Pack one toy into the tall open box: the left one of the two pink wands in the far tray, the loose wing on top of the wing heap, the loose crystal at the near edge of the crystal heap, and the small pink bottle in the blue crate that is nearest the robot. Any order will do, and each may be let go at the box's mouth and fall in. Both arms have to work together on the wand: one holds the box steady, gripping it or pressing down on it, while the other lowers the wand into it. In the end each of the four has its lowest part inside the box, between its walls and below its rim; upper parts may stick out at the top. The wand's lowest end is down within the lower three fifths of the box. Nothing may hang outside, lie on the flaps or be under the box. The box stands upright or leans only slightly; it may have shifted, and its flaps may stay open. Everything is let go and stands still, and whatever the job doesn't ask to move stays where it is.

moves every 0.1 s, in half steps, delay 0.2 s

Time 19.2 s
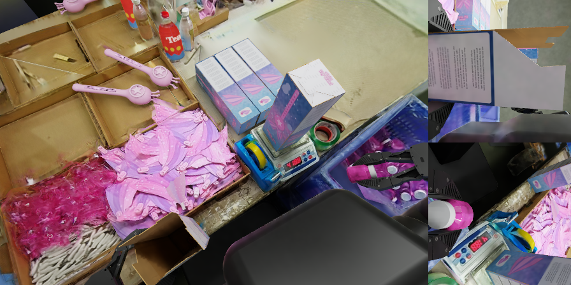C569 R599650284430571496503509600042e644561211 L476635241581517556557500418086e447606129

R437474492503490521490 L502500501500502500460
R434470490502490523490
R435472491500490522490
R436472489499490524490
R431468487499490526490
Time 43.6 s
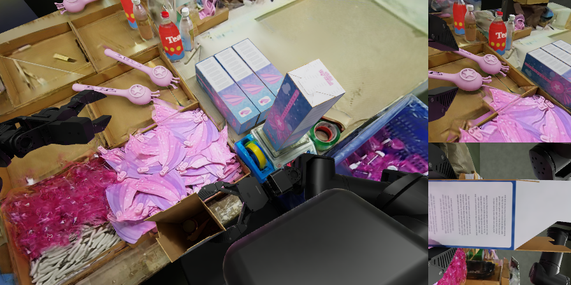C569 R488638251412500453453500588086e631635261 L420635332519564575500576435055e406562208

L487556540507492517500
L484556541509490518500
L482558542510490516500
L484560541508490515500
L480560541508490515500
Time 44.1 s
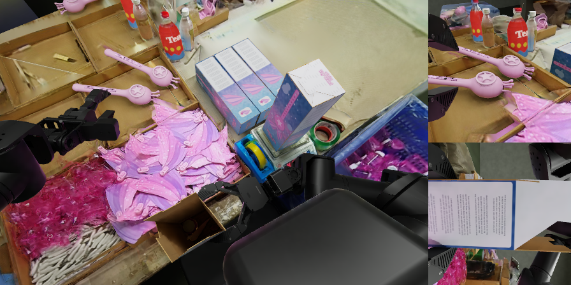C569 R488638251412500453453500588086e631635261 L414649345500556583493582444055e408567220

L482558542508490515500
L482560542505492513500
L488560543505494509500
L485554540505494507500
L491540522502496505500
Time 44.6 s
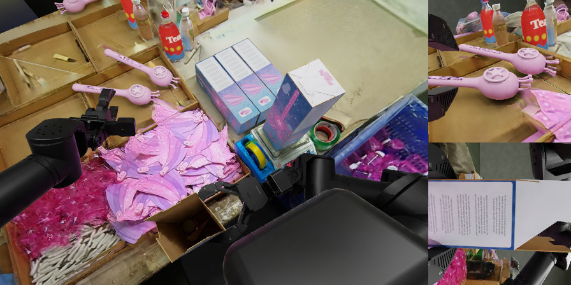C569 R488638251412500453453500588086e631635261 L409662357487549586486585449055e413575233

L494532517
L494528522
L498530519
L498526514
L497520512
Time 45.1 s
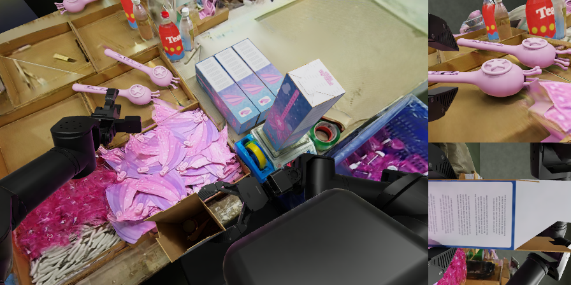C569 R488638251412500453453500588086e631635261 L408670363484548586484585450055e417583240

L497516510
L498514508
L501514507
L500512504
L500512504
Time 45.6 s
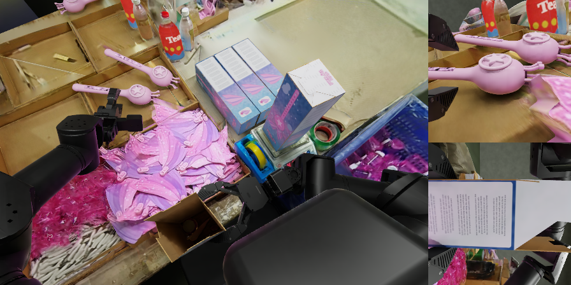C569 R488638251412500453453500588086e631635261 L407674366484548586484585450055e419587243

L499512506
L500510504
L502504501
hold
hold
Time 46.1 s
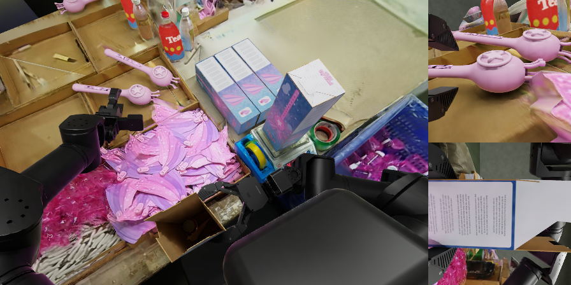C569 R488638251412500453453500588086e631635261 L406676367484548586484585450055e421590245

hold
L497514516
L493526532
L490532539499500497500
L485532540
L483522530
L487518518
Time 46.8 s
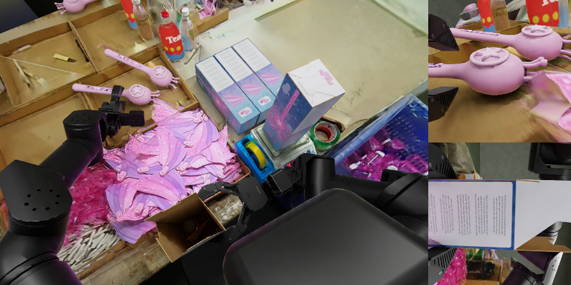C569 R488638251412500453453500588086e631635261 L406680374486548586485585450055e427597249

L489512513
L492510512
L493508505500498500460
L492504498502498501460e503508499
L495502497500498500460e491496496
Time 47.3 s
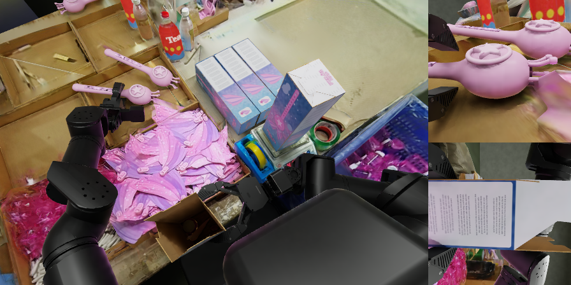C569 R488638251412500453453500588086e631635261 L405683379486548586485585450050e438609254

L500500500501500498473
L500500500501500498475
L498502499500500500475e494494499
L501500498500500500475e492492498
L499486497e462462491
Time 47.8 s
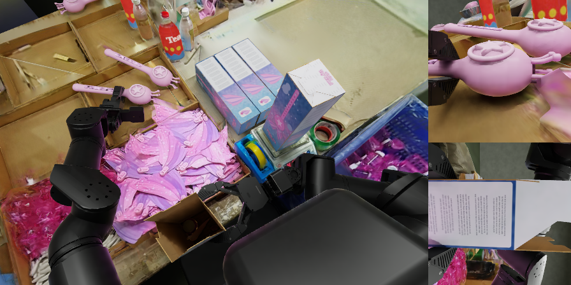C569 R488638251412500453453500588086e631635261 L404684379485548586485585450025e439610254

L503476495
L505456494
L510444494
L511428486
L512420479
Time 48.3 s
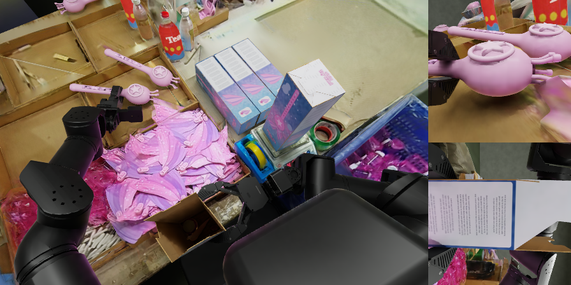C569 R488638251412500453453500588086e631635261 L404678376484549586486585449025e429598250

L513412477
L514412476
L512412475
L511412477
L509442491
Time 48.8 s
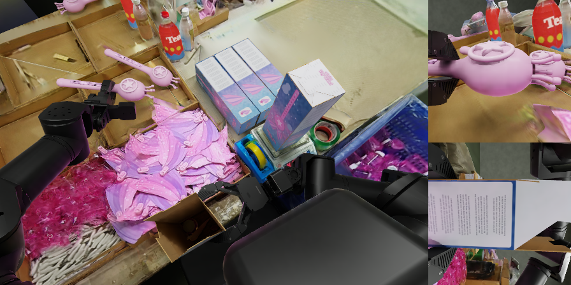C569 R488638251412500453453500588086e631635261 L405660368485549586487585449025e418582242

L508470502
L507490503
L502490505
L501488507
L504488506
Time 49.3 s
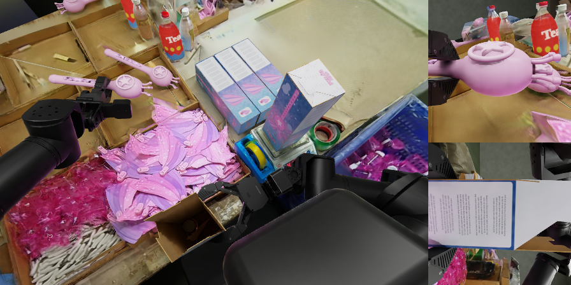C569 R488638251412500453453500588086e631635261 L406654366485549586487585449025e415576237

L502490505
L501494503
L501496503
hold
Le495508496
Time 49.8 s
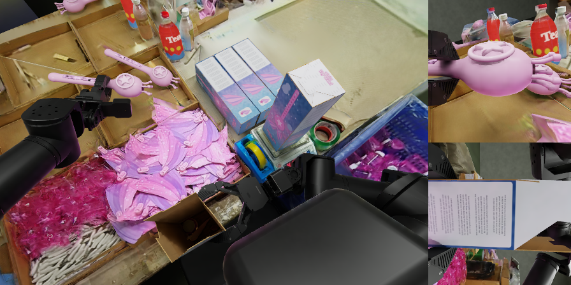C569 R488638251412500453453500588086e631635261 L406653367485548586486585450025e415576237

Le495508496
hold
L501504498
hold
hold
hold
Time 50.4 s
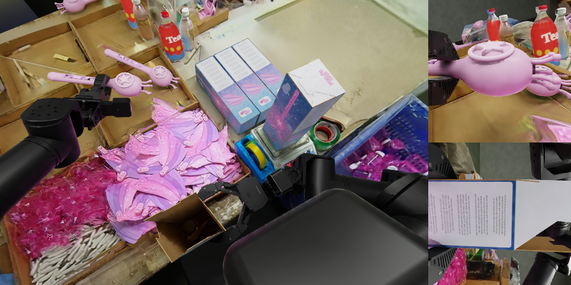C569 R488638251412500453453500588086e631635261 L406652367485548587486586450025e414576236

hold
hold
L516472472496504485490
L531444446494508471490
L532416442499508466490
L539416441500510464490
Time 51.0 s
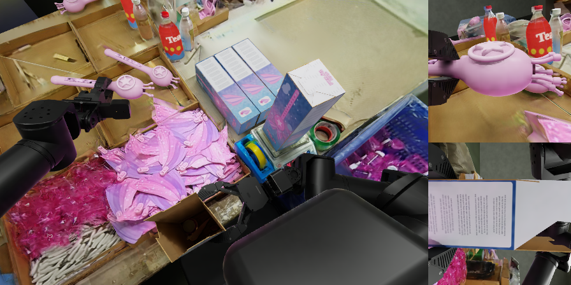C569 R488638251412500453453500588086e631635261 L409649361493552585494585447025e412575230

L540420440498510463490
L536420440497510465490
L538418440497510465490
L538420440498510463490
L538420440498510463490
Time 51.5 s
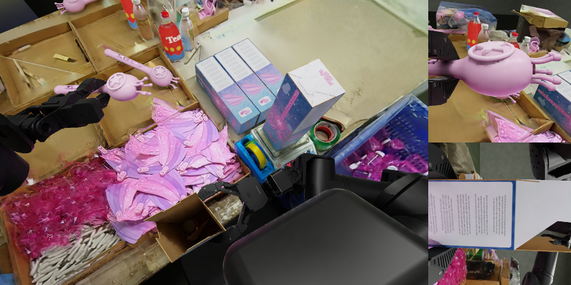C569 R488638251412500453453500588086e631635261 L418632346515554583515581444025e405570213

L536422440497510465490
L538420440497510465490
L539420439498510463490
L539420439500510464490
L537422438499510466490
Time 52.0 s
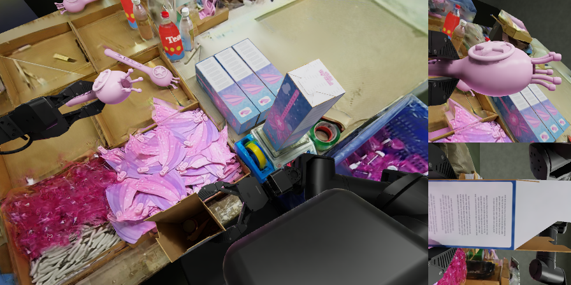C569 R488638251412500453453500588086e631635261 L428612328542548577538568437025e403572197

L539422437497510465490
L537422438497510465490
L538424436497510465490
L538424436497508465490
L539424437497510465490
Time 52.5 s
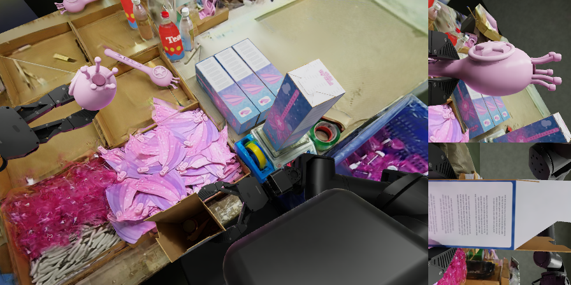C569 R488638251412500453453500588086e631635261 L437593311562534571552550431025e403576184

L539422437497510465490
L538424436497510465490
L539422434499510466490
L539424434497510465490
L539424434497510465490
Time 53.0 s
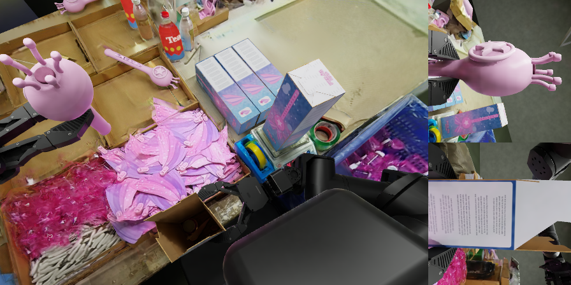C569 R488638251412500453453500588086e631635261 L447574295575514564559528425025e405583172

L539424434497510465490
L539424432499510466490
L537426433499510466490
L537426433497510465490
L524456460499506479490
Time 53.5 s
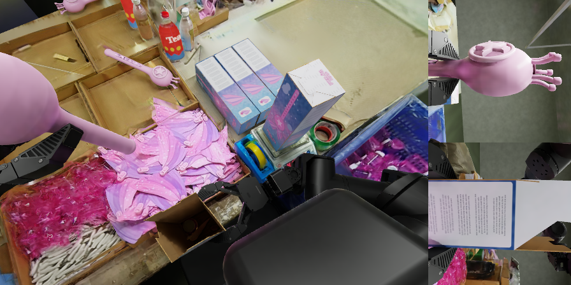C569 R488638251412500453453500588086e631635261 L456555278581490557558505419025e409590163

L511486487
hold
hold
hold
hold
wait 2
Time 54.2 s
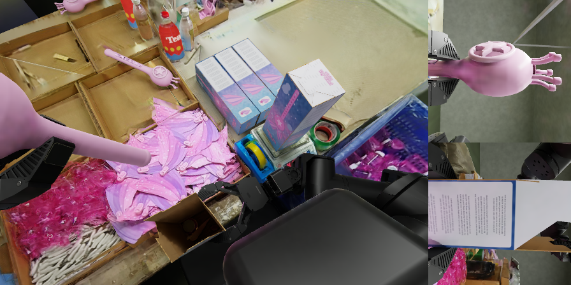C569 R488638251412500453453500588086e631635261 L459550273581483555556499417025e411593160

L519488478499510502490
L537476456499518502490
L545470448501520503490
L545474448501520503490
L546476447501520503490
L542478449501518503490
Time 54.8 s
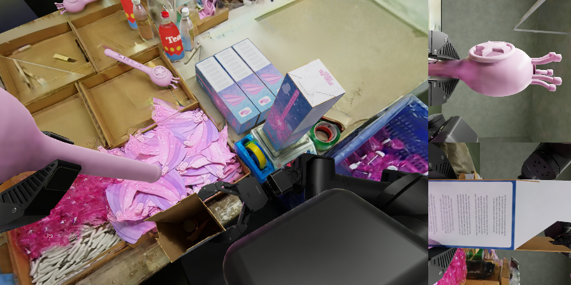C569 R488638251412500453453500588086e631635261 L466546265588484545546499411025e411593160

L543490448501518503490
L545502444499518502490
L533504458499512502490
L528528474500508504490
L530552479499506506490
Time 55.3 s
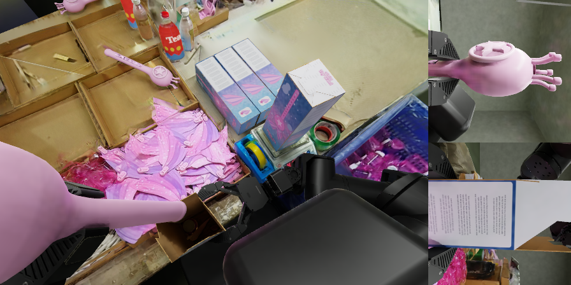C569 R488638251412500453453500588086e631635261 L477543252594485531531499405025e411593159

L520542487
L514544498498502504490
L513562504497500507490
L513548502496502505490
L513546502498500504490
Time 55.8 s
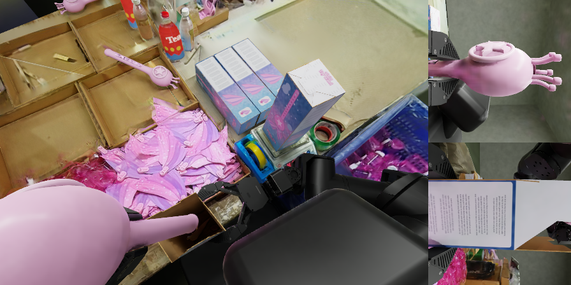C569 R488638251412500453453500588086e631635261 L483556249596491528528500404025e414598156

L513562504497500507490
L511548501
L513548502498500504490
L516562503499500506490
L513548502496502505490
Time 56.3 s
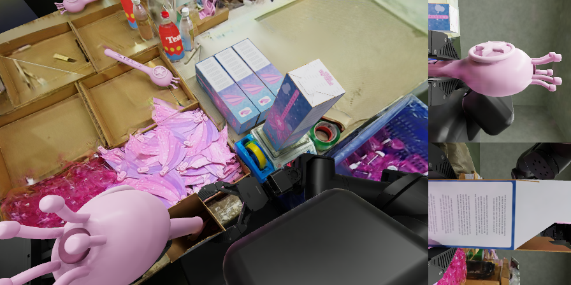C569 R488638251412500453453500588086e631635261 L486566249596496528528500404025e416600154

L511546501496502505490
L514562502497500507490e509520495
L513548500e509520495
L513546500496502503490
L516562503498500508490
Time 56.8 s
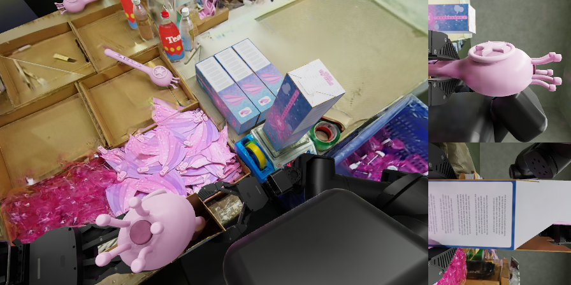C569 R488638251412500453453500588086e631635261 L489581250596502528528500404025e418603153

L513546500
L505516498498500499540
L500504500498500499540
L500502500498500499540
L500502500500500500540
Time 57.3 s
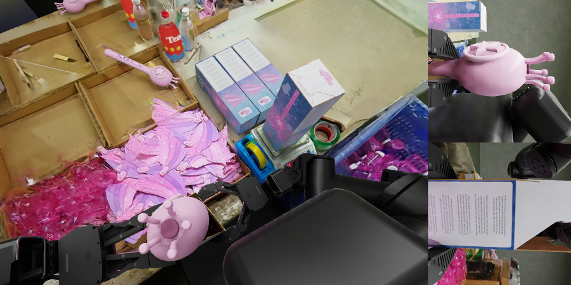C569 R488638251412500453453500588086e631635261 L492589251596506528528500404038e419605152

L500502500500500500540
L500502500498500499536
L500502500498500499523
L500502500500500500511
hold
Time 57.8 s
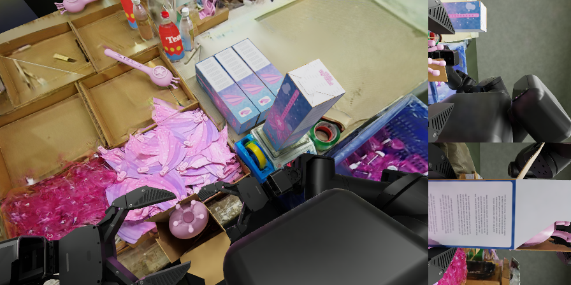C569 R488638250412500453453500588086e631635261 L492589251596505528528500404100e419605152

hold
hold
hold
L487490496
L472478493
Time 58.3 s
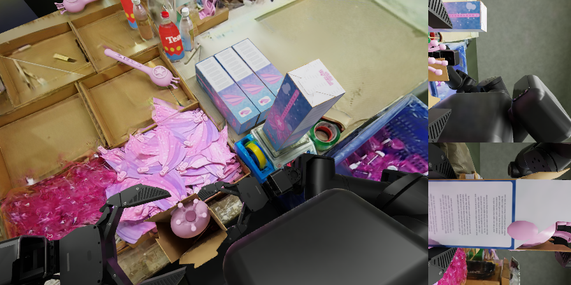C569 R488638250412500453453500588086e631635261 L492590251596505528528500404108e419605152

L462472495
L463472493
R500500500500500500523 L465472494
R500500500500500500523 L465472494
R500500500500500500520 L463470493
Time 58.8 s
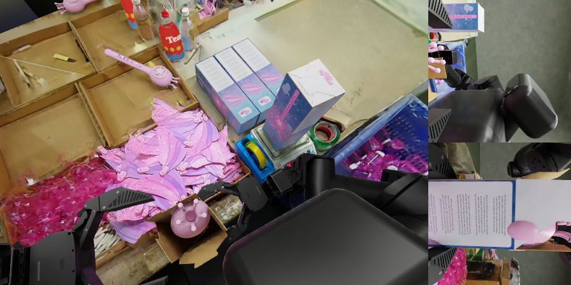C569 R488638250412500453453500588087e631635261 L484584248596505527527499404108e420605151

R502508501498500499511 L463470493
R526506515 L467474495
R546508524 L473478496
R548512525 L478480496
R528510511 L487488498
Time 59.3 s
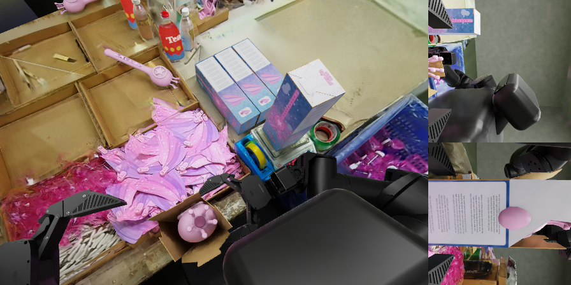C569 R491637252412498453453500588108e633633261 L477578246596505528528499404108e420605151

R522508509 L489490499
R526506510 L487490498
R525508512 L487488498
R522508510 L492490498
R519506507 L494492499
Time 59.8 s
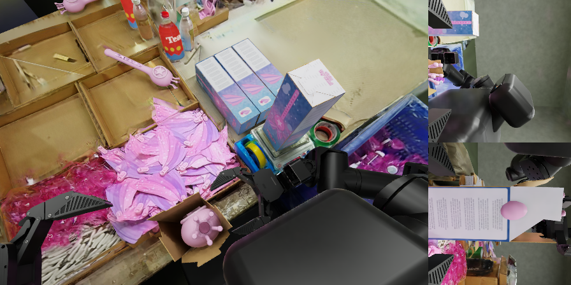C569 R498637256412499453453500588108e639626263 L473575245596505528528500404108e419604151

R515508505 L494494499
R513508504 L494494499
R512506503 L494494499
R512506503 L494494499
R513506504 L495492497
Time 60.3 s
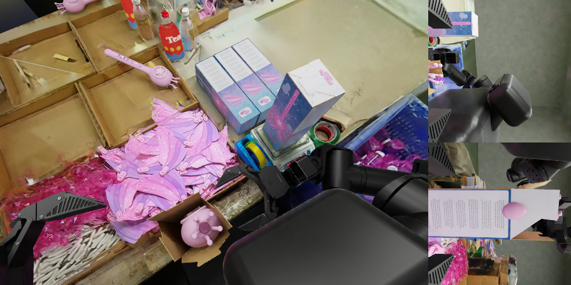C569 R502637258411499453453500589108e641623264 L472574245596505528528500404108e419604151

R509506504 L496494498
R504506502e502500492
R503504499e502502492
R501504498
R501504498
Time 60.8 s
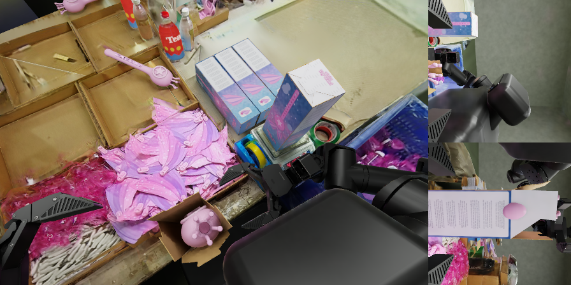C569 R503638259412499453453500588108e642621264 L471574245596505528528500404108e419604151

hold
hold
hold
hold
hold
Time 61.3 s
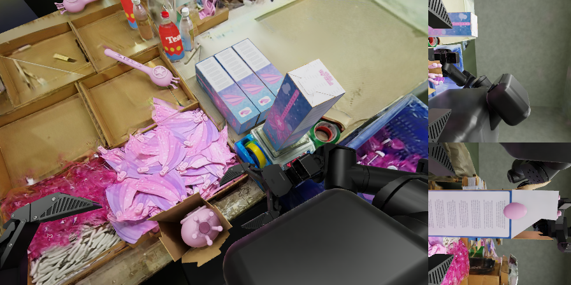C569 R503638259412499453453500588108e642622263 L471573245596505528528500404108e419604151

hold
hold
hold
hold
hold
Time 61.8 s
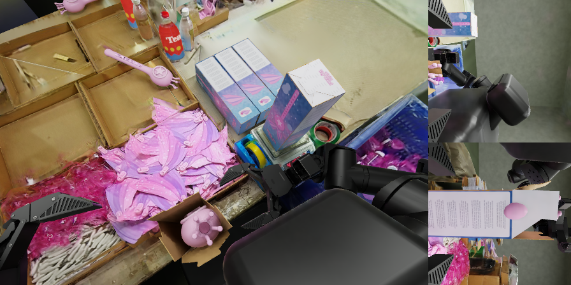C569 R503638259412499453453500588108e642622263 L471573245596505528528500404108e419604151

hold
hold
hold
hold
hold
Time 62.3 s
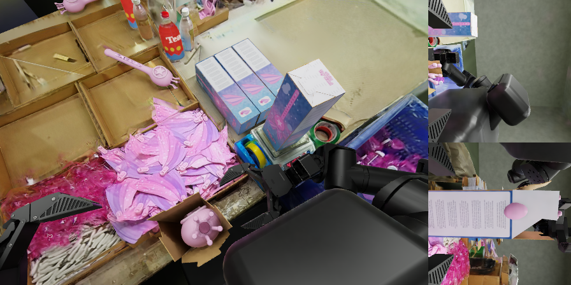C569 R503638259412499453453500588108e642622263 L471573245596505528528500404108e419604151

done
